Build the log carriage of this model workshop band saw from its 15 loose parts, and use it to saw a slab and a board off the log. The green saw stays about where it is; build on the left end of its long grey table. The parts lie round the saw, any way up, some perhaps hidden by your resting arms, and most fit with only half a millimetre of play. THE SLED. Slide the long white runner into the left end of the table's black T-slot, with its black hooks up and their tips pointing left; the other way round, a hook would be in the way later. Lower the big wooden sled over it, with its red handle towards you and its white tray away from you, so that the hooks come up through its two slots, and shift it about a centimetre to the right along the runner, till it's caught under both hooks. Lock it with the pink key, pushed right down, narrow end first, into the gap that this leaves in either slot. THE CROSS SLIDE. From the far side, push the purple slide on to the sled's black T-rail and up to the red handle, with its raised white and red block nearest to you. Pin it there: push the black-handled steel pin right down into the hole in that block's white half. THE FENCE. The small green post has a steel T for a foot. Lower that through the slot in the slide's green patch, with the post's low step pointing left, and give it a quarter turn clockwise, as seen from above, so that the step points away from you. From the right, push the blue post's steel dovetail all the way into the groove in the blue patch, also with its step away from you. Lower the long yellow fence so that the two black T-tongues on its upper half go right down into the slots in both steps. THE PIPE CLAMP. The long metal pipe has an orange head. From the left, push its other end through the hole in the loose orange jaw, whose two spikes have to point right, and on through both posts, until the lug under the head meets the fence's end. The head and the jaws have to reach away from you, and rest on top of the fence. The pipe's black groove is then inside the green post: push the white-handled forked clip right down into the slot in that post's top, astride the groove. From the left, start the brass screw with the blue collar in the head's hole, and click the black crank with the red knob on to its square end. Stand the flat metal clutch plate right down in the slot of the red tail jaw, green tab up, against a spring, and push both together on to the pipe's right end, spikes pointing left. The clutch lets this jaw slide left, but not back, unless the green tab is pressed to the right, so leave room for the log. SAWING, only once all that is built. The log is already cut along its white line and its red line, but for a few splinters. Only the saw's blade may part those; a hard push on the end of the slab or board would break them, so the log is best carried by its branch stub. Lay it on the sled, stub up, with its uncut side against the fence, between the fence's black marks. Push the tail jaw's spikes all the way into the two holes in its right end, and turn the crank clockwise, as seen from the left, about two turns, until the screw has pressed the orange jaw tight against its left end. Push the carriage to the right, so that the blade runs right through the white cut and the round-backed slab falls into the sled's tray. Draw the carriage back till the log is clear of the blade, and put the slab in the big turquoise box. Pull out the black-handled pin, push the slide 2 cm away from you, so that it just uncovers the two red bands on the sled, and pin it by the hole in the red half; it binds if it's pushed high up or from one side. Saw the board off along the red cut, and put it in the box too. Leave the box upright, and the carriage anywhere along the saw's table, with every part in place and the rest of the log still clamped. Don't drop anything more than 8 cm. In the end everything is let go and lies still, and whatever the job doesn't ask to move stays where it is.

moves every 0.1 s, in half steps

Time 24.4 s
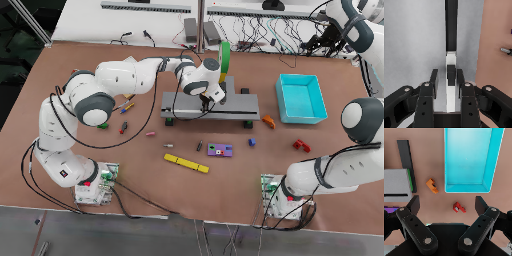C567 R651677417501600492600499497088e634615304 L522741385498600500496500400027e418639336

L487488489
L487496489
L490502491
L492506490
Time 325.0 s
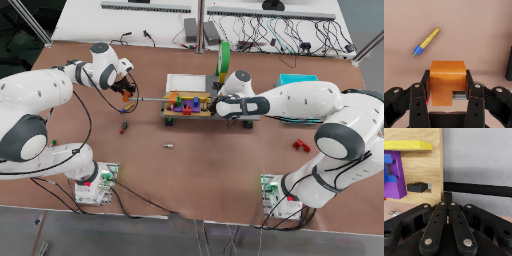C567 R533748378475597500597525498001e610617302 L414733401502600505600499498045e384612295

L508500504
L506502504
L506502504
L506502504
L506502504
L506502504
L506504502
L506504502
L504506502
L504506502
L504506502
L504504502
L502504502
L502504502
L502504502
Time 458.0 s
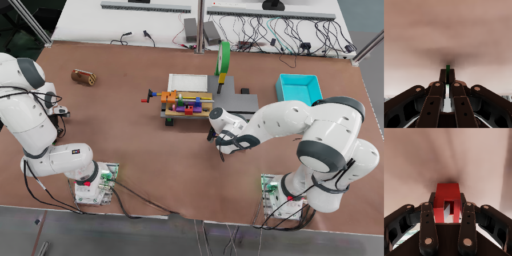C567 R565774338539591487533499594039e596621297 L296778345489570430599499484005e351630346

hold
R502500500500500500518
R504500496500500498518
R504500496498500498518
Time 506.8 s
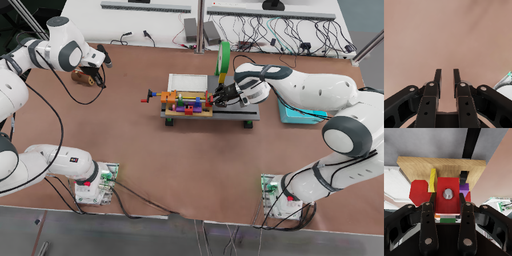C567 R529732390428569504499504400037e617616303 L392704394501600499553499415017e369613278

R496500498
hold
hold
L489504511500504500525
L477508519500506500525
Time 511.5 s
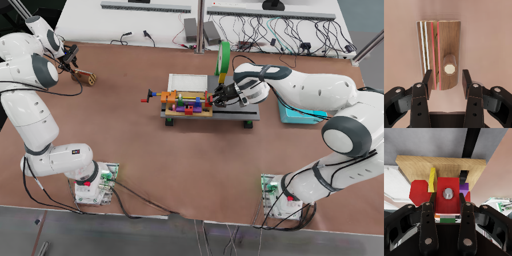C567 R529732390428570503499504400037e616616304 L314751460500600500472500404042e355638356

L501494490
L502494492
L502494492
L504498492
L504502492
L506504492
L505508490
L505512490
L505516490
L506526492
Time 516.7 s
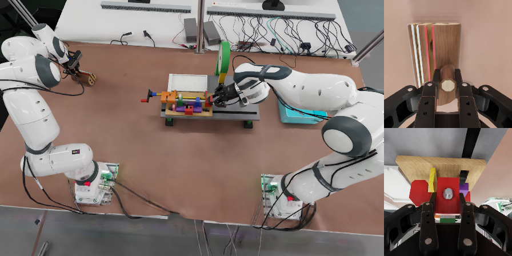C567 R529732390428570503499504400037e616616304 L315761459500600499472499404021e355641358

L500500500500500500480
L500500500500500500479
L500500500500500500479
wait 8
L500484500
L500468500
L504446498
L508428498
L524416491
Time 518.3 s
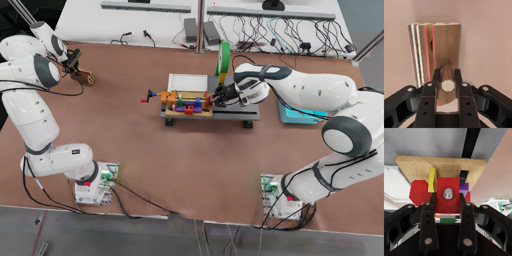C567 R529732390428570503499504400037e616616304 L315756459500600500472500404021e355639357

L539412486500498502490
L567416477498496502490
L588418468498492502490
L606426461498492504490
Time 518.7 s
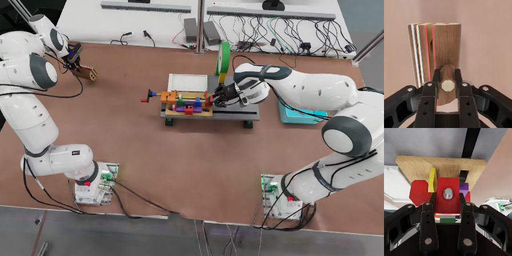C567 R529732390428570503499504400037e616616303 L326746458502600500472501404021e359633351

L614430456498492504490
L616436452498492506490
L614440450498492506490
L614444452498492508490
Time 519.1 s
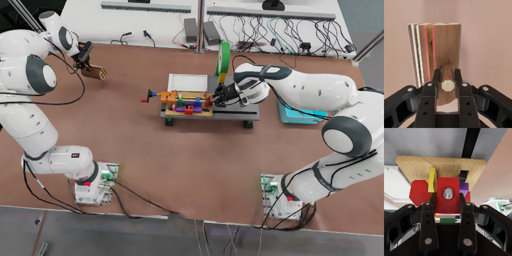C567 R529732390428570503499504400037e616616303 L346739452503600500475501403021e366625343

L612446454498492508490
L612446456498492508490
L612446458500492508490
L610446460500492508490
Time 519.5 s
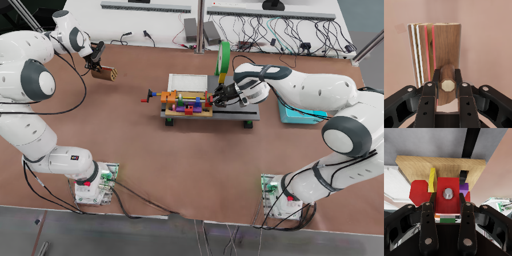C567 R529732390428570503499504400037e616616303 L366733446503600499477500403021e370620335

L608446461500492508490
L608446461500492508490
L608444463502492508490
L608444467502490508490
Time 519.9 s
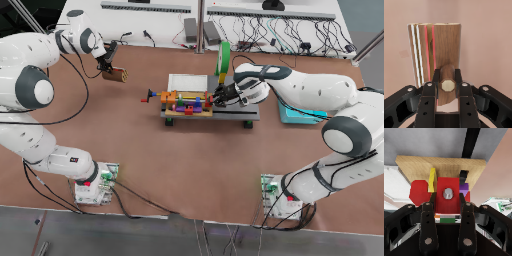C567 R529732390428570503499504400037e616616303 L386728439503600499479499402021e374617328

L608444467502490508490
L609444469502490508490
L609444471502492508490
L607444473502492508490
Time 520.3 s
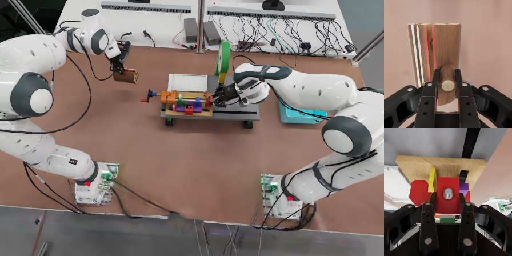C567 R529732390428570503499504400037e616616303 L406723433503600498482499402021e377616323

L607444475502492508490
L609444477504490508490
L611442480504490508490
L613440484504490508490
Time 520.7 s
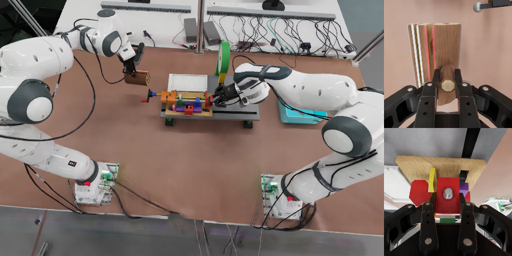C567 R529732390428570503499504400037e616616303 L425719425503600498484498401021e380615320

L614438488504492506490
L616438492504492506490
L616438494504490506490
L618440496504490508490
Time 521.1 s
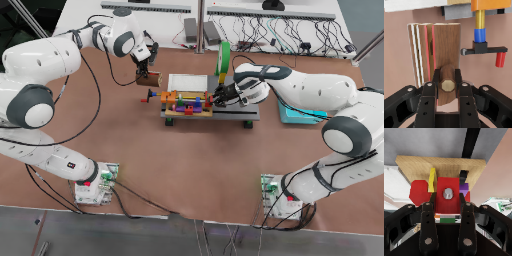C567 R529732390428570503499504400037e616616303 L443713419503600498486498401021e383615319

L622444498504490508490
L626450502504490506490
L630454505502490506490
L633458509502490506490
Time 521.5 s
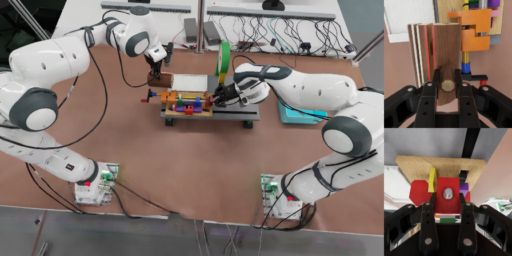C567 R529732390428570503499504400037e616616303 L462706412502600498489498401021e387616320

L635458509502490506490
L635462511502490506490e556544575
L635466511504490506490e560548577
L627472514504490504490
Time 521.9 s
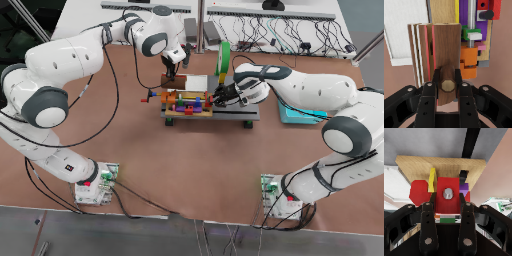C567 R529732390428570503499504400037e616616303 L481702406500600499490499401021e393619325

L617478518502488502490
L599488525502488502490
L587496528502488502490
L574508528504490502490
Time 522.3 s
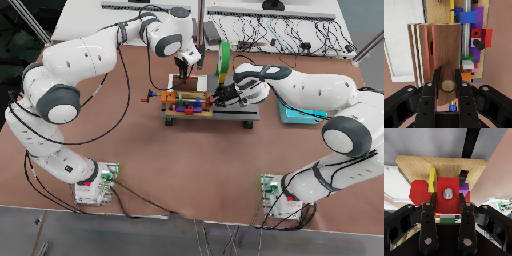C567 R529732390428570503499504400037e616616303 L495702403501600498492498400021e399624330

L562516529504490502490
L542524532504490502490
L530528535504492502490
L520522537506492502490
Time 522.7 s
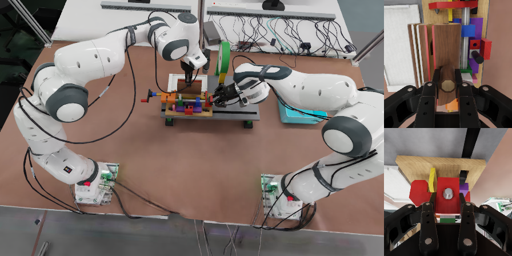C567 R529732390428570503499504400037e616616303 L500708402500600496493496400021e403627333

L516514539506492500490
L514504537508492500490
L514496537508492500490
L512492535508492500490
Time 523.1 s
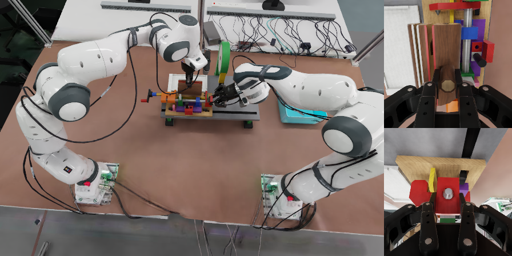C567 R529732390428570503499504400037e616616303 L501710402500600496493496400021e404628334

L510492536508492502490
L510492536508492502490
L510492534508492502490
L512492533508494500490
L512492533508494500490
L512492533508494500490
L510492534506494502490
L510492532506494502490
L511492529506494500490
L511492525504494500490
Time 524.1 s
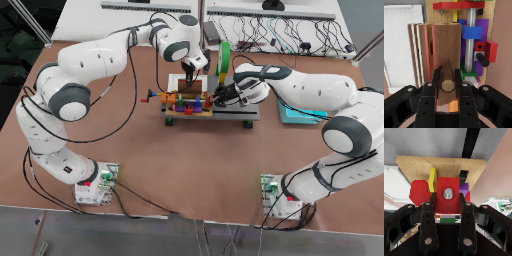C567 R529732390428570503499504400037e616616303 L501710404500600498494498400021e404628334

L511492525504494500490
L511492525504494500490
L511494525504494500490
L511494523504494500490
L511494523504496500490
L511494525504496500490
L511494523504496500490
L511494523504496500490
L511494525504496500490
L511494523504496500490
L511494523504496500490
L511494525504496500490
L511494525504496500490
L511494523504496500490
L511494523504496500490
L511494525504496500490
L511494525504496500490
L511494523504496500490
L511494523504496500490
L511494523504496500490
L511494525504496500490
L511494523504496500490
L511494521
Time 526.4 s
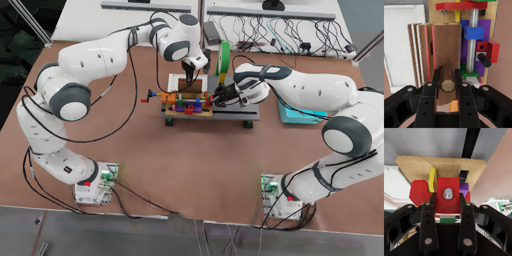C567 R529732390428570503499504400037e616616303 L501709405500600498494498400021e404628335

L509494518
L509494516
L509494516
L509496516
L507496514
L507496514
L507496514
L507496514
L507496514
L507496514
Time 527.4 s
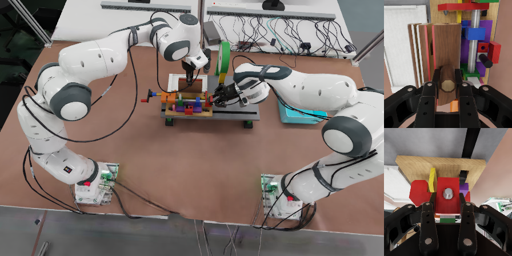C567 R529732390428570503499504400037e616616303 L501709405500600499495499400021e404629335

L507496512
L506496508
L502498504
hold
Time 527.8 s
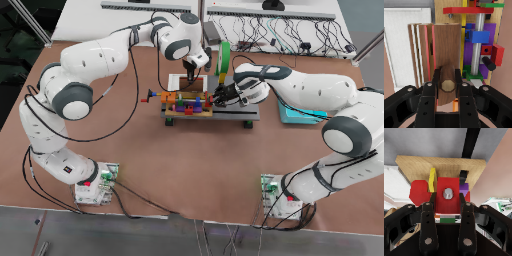C567 R529732390428570503499504400037e616616303 L503709407501600500496500400021e405630336

hold
L496498496
L496498496
L496498496
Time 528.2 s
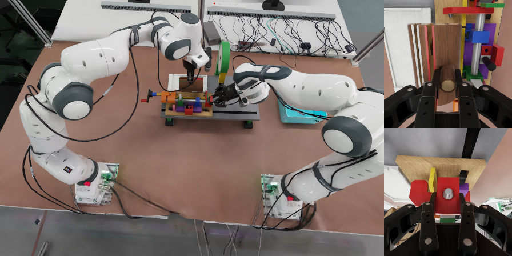C567 R529732390428570503499504400037e616616303 L502709407500600500496500400021e405630336

L496498496
L496498498
L496498498
L496498498
L496504496
L496512496
L496524496
L496534496
L496546496
L498556496
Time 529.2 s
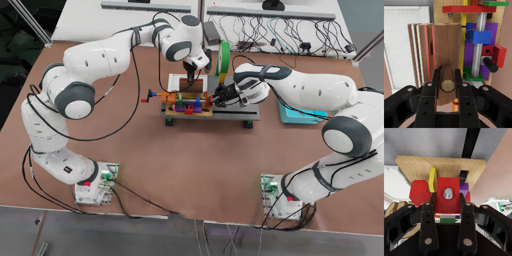C567 R529732390428570503499504400037e616616303 L503713407500600499496499400021e406631337

L496556496
L494554494
L492544494
L490536497
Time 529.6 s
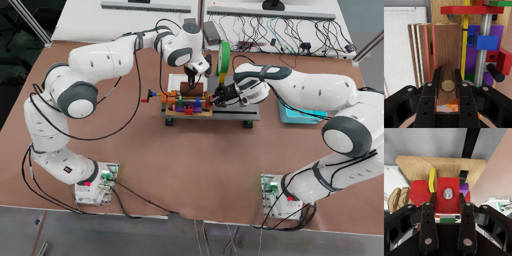C567 R529732390428570503499504400037e616616303 L503720407500600498496498400021e406632338

L490526497
L488522499
L486516497
L484512497
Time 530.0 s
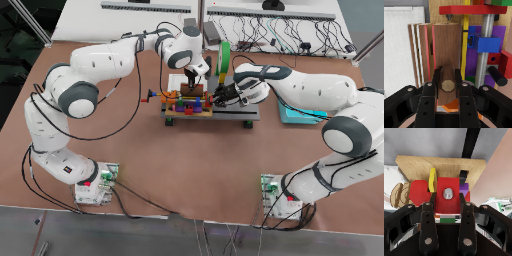C567 R529732390428570503499504400037e616616303 L503723406500600498496498400021e406633339

L480510497
L478508497
L476506497
L474506495
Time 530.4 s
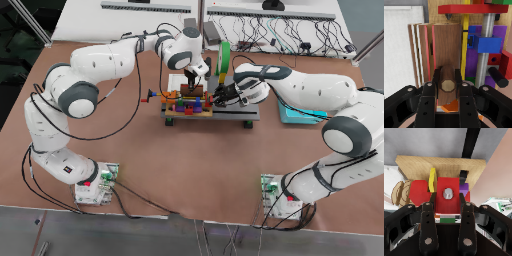C567 R529732390428570503499504400037e616616303 L503724406500600498496498400021e406633339

L472504493
L472502493
L472500493
L472500491
L472500491
L472500491
L472500491
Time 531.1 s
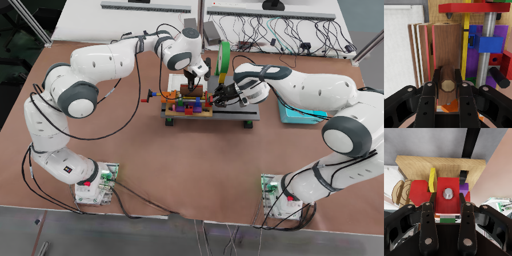C567 R529732390428570503499504400037e616616303 L503725406500600499496499400021e406632338

L472500491
L471500489
L475502487
L481508483
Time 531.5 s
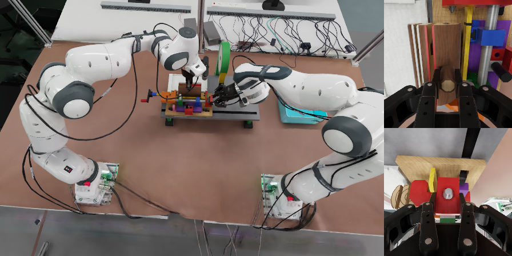C567 R529732390428570503499504400037e616616303 L500723407501600501497501400021e404630337

L491512486
L497514488
L502514492
L502514494
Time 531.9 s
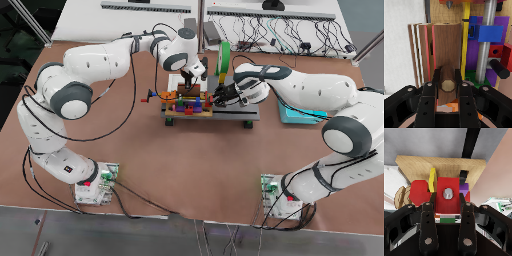C567 R529732390428570503499504400037e616616303 L499723406500600501496501400021e403629336

L502514494
L502514494
L502512494
L502512494
L502512494
L502512494
L502512494
L504512494
L504512494
L504510496
L504508496
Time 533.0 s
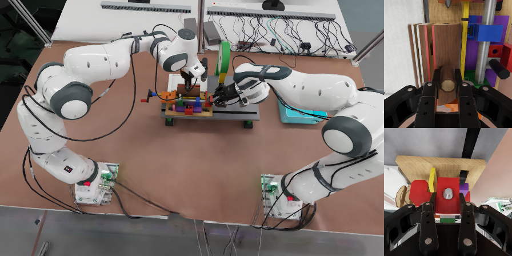C567 R529732390428570503499504400037e616616303 L499724406500600501496501400021e403629336

L504508498
L504506498
L506504498
L508504498
L508504498
L508504498
L508504498
L508504498
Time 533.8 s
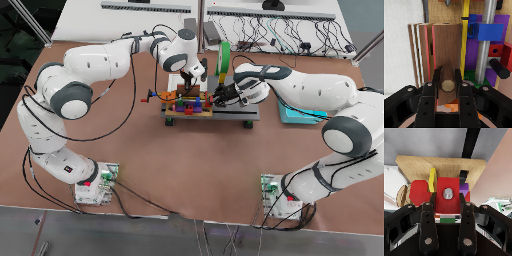C567 R529732390428570503499504400037e616616303 L499724406500600500497500400021e403629336

L508504498
L506504498
L506504498
L504500500498500500514
L500498500500500500512
